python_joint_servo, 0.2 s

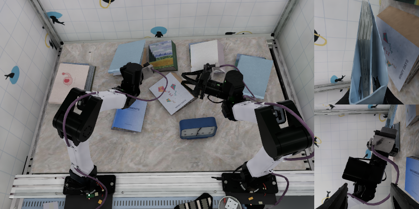R joints 17 93 36 56 -50 90, 349 -74 203, 41 91 -2, -2 -1 -100, 48. L joints -29 110 57 28 -35 66, 485 156 123, 93 16 -33, -30 -21 -93, 17. Camera -172 -7 943, 49 5 -87, 0 -100 -5
right.servo_j([0.302, 1.624, 0.622, 0.978, -0.881, 1.578])
right.gripper.move(0.048)
left.servo_j([-0.499, 1.913, 0.997, 0.487, -0.607, 1.152])
left.gripper.move(0.017)

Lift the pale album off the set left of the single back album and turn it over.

left.servo_j([-0.500, 1.910, 0.999, 0.478, -0.600, 1.134])
left.gripper.move(0.000)
